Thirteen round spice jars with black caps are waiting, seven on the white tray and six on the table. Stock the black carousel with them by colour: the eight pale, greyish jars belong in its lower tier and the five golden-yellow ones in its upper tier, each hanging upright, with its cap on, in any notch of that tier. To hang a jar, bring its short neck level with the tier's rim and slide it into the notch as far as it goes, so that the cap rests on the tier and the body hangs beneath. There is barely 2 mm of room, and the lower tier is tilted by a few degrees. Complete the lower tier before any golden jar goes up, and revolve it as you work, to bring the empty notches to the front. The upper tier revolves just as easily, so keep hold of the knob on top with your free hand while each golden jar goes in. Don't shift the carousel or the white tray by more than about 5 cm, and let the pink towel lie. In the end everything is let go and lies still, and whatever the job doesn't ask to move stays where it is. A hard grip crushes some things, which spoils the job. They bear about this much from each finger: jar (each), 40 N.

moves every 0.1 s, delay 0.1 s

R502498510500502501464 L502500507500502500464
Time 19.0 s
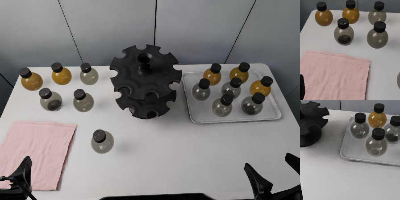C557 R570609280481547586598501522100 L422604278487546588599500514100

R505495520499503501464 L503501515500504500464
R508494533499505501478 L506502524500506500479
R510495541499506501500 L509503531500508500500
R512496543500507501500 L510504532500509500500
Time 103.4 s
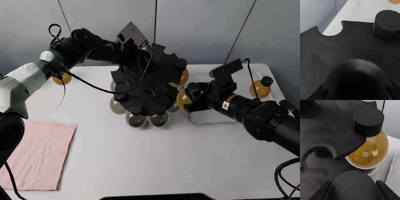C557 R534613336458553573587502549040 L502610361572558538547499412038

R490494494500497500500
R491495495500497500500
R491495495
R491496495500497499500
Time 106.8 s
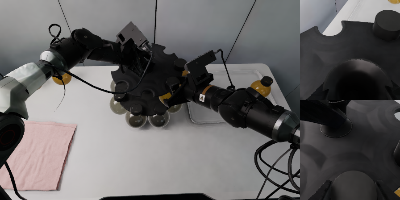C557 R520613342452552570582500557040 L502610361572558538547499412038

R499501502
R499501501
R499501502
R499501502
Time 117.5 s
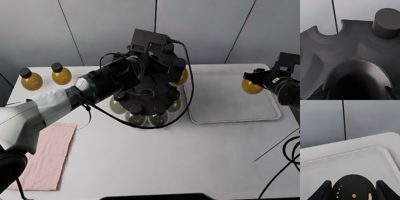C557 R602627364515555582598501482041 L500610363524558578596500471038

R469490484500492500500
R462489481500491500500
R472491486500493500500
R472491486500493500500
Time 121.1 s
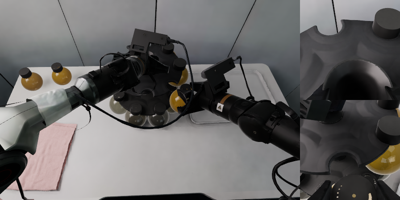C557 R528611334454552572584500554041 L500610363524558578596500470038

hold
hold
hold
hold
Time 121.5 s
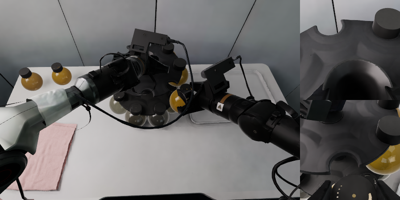C557 R528611334454553571584500554041 L500610363524558578596501470038

hold
hold
hold
R496500504
R491499508501500501500
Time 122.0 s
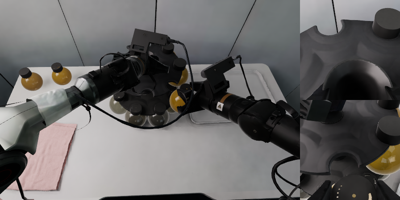C557 R528611334454553571584501554041 L500610363524558578596501470038

R488498511502500502500
R488497512503499502500
R488495511503499502500
R489495510503499502500
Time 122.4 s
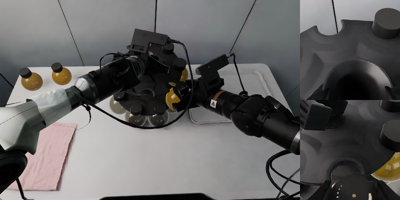C557 R525612338453552571584501554041 L500610363524558578596501470038

R490496509
R490497510
R489496510502499501500
R489494509502498501500
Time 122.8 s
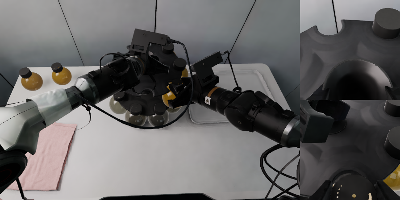C557 R522612340453553571584502554041 L500610363524558578596501470038

R492494506503499501500
R493494505503499502500
R493494506502499502500
R493497505
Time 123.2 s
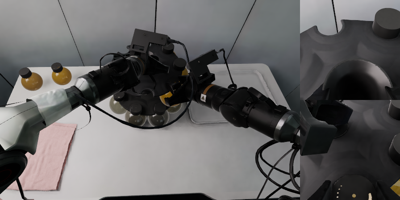C557 R520613342453553570584502555041 L500610363524558578595501470038

R495500503501499500500
R497502502
R498501501
R498499501
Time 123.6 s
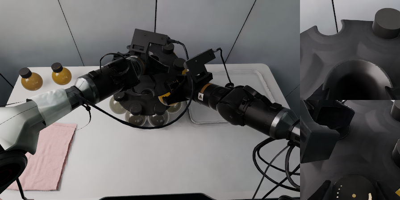C557 R519613343452553570583501556041 L500610363524558578595501470038

hold
hold
hold
hold
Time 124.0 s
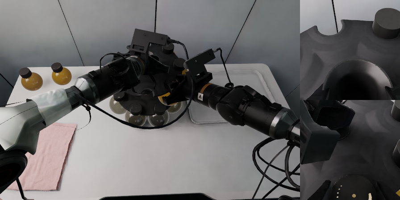C557 R519613343452553570583501555041 L500610363524558578595501470038

R499499500500499500523
R499499500500499500523
R499499500500499500513
hold
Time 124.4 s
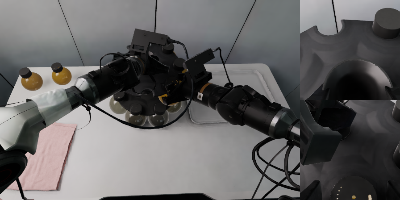C557 R519613343452553570583500556063 L500610363524558578595501470038

hold
hold
hold
hold
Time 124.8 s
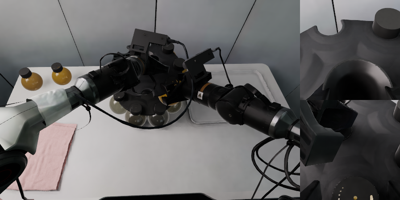C557 R518613343452553570582501557063 L500610363524558578595501470038

hold
hold
hold
hold
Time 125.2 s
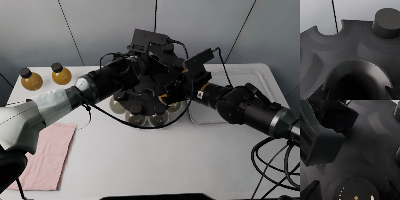C557 R518613343451553570582501557063 L500610363524558578595501470038

L500500500500500499526
L500500500500500499526
R502499498 L500500500500500499514
R503497496
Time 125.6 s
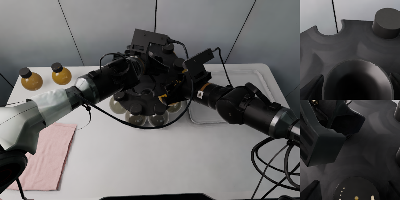C557 R518613343451553570582501557063 L500610363524558578596501470063

R505494492 L499497496500503500500
R508490489 L498494493500507500500
R510486485 L495488489500512500500
R512486483 L492481486501515498500
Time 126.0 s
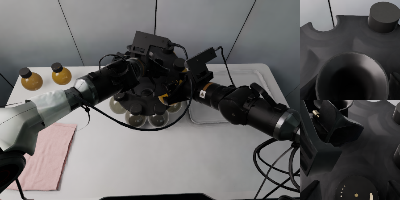C557 R520610341451552570582501557063 L501611360528560575593502464063

R507483486 L486474482501517498500
R502480489498499499500 L483471479501518498500
R495482499 L473475484502510498500
R489485505500498498500 L465480490502502498500
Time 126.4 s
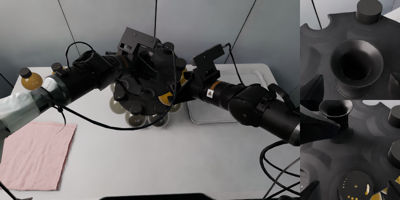C557 R521604338451553569582502557063 L495604354542560568585500447063

R487491508 L462486495502496498500
R486499510498498498500 L460492502502492499500
R486502510498498497500 L458497507502490498500
R486501511498498497500 L456500511502489498500
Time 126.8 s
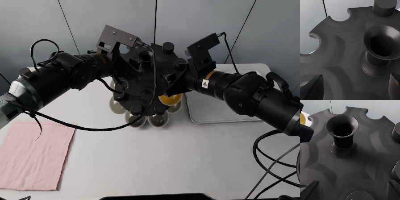C557 R516601342451554569581500558063 L483603354537560571588500453063

R489501507 L467498509503492498500
R490501507 L468498510503492499500
R488502508 L465500512503491499500
R486501511499499499500 L460502514503490499500
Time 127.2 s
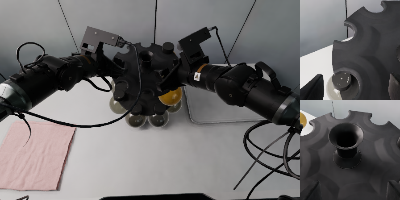C557 R512600345450555568581501559063 L471606357530560574593500462063

R490502508 L468500511503492498500
R491502508 L468501511503492499500
R490502509 L466504512503491499500
R488502511 L462508514503490499500
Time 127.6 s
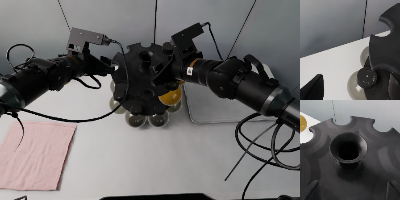C557 R509600349450555567581500559063 L460608360523558578596500471063

R491502508 L470506512503492499500
R493505507499499499500 L470510513502492499500
R493507508 L467514514502491499500
R492509510499498499500 L463518516502490499500
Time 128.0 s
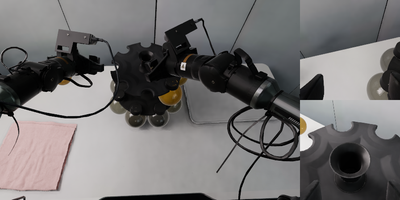C557 R506601352450555567580500560063 L450612364516557581598500481063

R495507507 L471513512502493500500
R495507507500498499500 L471514512502493500500
R496506509500498500500 L468516513502492500500
R495507511500497500500 L464519515502491500500
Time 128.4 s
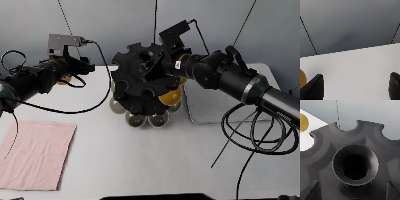C557 R503604354449557564578499563063 L440617368509556582599500489063

R497505509 L472515511501493500500
R497504508501498501500 L472515512501493500500
R497503508501498501500 L469516513502492500500
R497503510501498501500 L465519516502491500500
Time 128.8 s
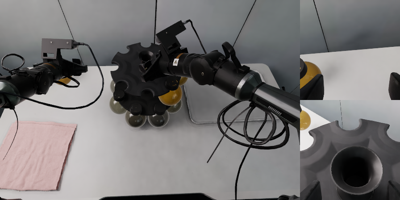C557 R502606356446557562576500565063 L431624372503556583600500496063

R498502508 L471513512502493500500
R498502507501498501500 L471512512502493500500
R498503507 L468512515503493500500
R498503508501498500500 L467513516503493500500
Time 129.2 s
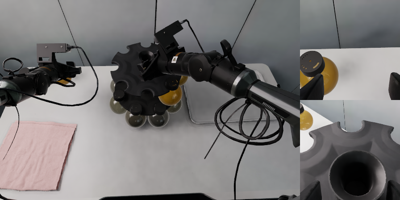C557 R500608358444557560574500568063 L421631375497556583600500504063

R499502506 L475508512503494500500
R500501506 L479505511502495500500
R500501505500499501500 L480503511503496500500
R500502505 L480503511503496500500
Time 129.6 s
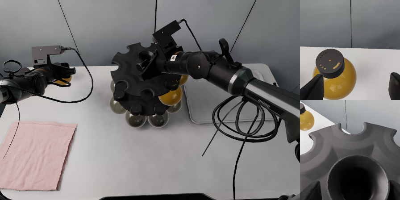C557 R499608359443556560572500569063 L414636378492556582600500509063

R500502504 L481503509502496500500
R501502503500499500500 L486501507502497500500
R501502502 L488499507502498500500
R501502502 L489499506502498500500
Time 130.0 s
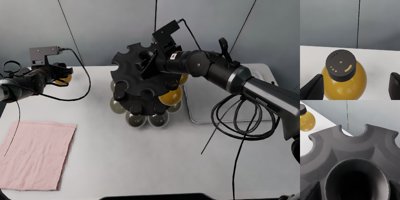C557 R499609360442556559571500570063 L410638380490556582599499512063

R500502502 L488499506502497500500
R501502503500499500500 L489499506502497501500
R501502503 L489499506502498501500
R501502503499499500495 L491497505503498500500
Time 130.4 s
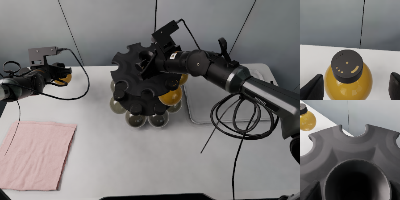C557 R498609361441555559570500571063 L408640381489556582599500513063

R500502502499499500495 L492496504503498500500
R501502501499500500495 L495495504
R501502501499500500495 L495495503
R502502500499500500495 L496496503
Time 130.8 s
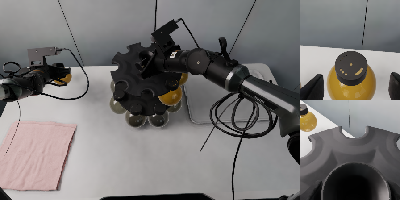C557 R498609361441555558570500571056 L408640381488556582599500514063

R502502500499500500495 L496495503
R501502500499500500495 L496496502
R501502500499500500495 L497497501
R501501500500500500495 L498498501
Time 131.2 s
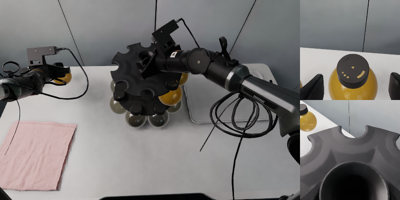C557 R498610361441556558570501571049 L407639381487554583599500515063

R501500500500500500495
R500500500500500500495
R500501500500500500495
R500500500500500500495
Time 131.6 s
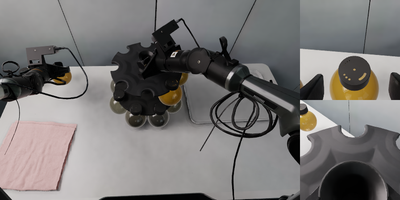C557 R498610361440556558570501571042 L406639382487554583599500515063

R500500500500500499495
R500501499500500499495
R499500499500500500495
R499500499500500500495
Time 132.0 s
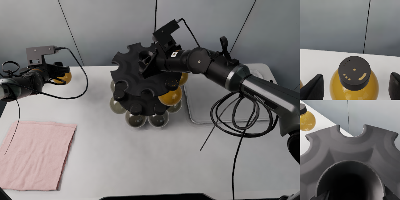C557 R499610362441556558570501571037 L406639382487554583599500515063

R499500499500500500495
R500500500500500500495
R500500500500500500508 L499506505
L498511511
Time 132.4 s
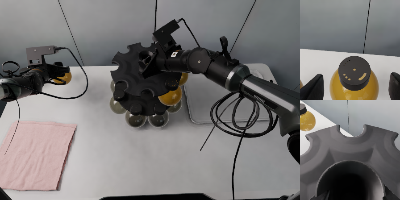C557 R499610362441556558570501571037 L406639382487554583599500515063

L497515515
L497516517
L497514515
L498511513
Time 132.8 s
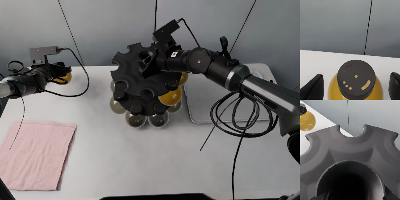C557 R499610362441556558570501571037 L405645387487555583599500515063

L499508510
L500505507
L500502504
L501500502
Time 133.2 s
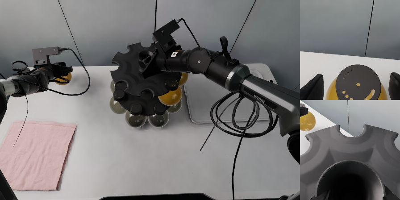C557 R499610362441556558570501571037 L405647389487555583599500515063

L501499502500501500494
L501499501500501500494
L501500501500500499489
L501501500500500500489
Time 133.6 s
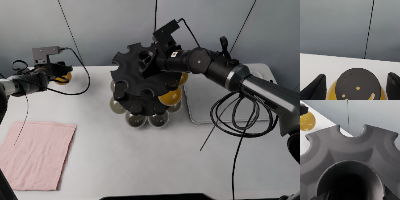C557 R499610362441556558570501571037 L405647390487554583599500515054

L501501500500500500489
L501501500500500500489
L500501500500500500489
L500500500500500500489
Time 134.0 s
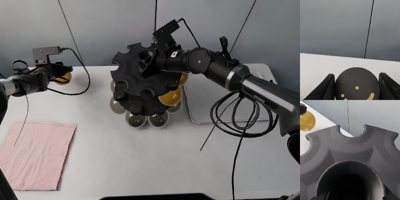C557 R499610362441556558570501571037 L405647390487554583599500515041

L500500500500500500494
L500500500500500500494
L500491499500500500494
L500481500500500500505
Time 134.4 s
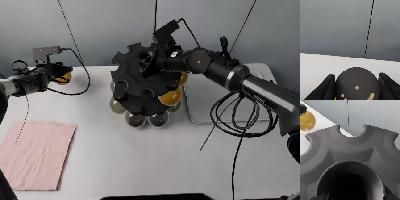C557 R499610362441556558570501571037 L405647390487554583599500515041

L503467498
L505452498500501500500
L517443491502504500500
L529441485502506500500
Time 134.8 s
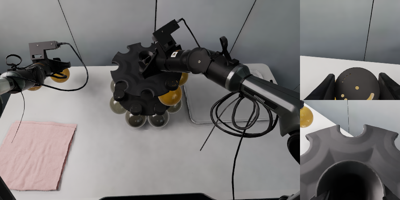C557 R499610362441556558570501571037 L405637389488556582599499515041

L539453480501508501500
L541468477500509501500
L540479476499509501500
L528487482499506501500
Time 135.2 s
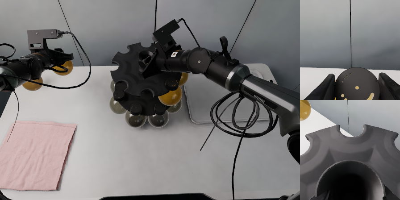C557 R499610362441556558570501571037 L418624383495554584600500506041

L528487483500506501500
L531485481501507501500
L537484477500509501500
L529486483500507501500
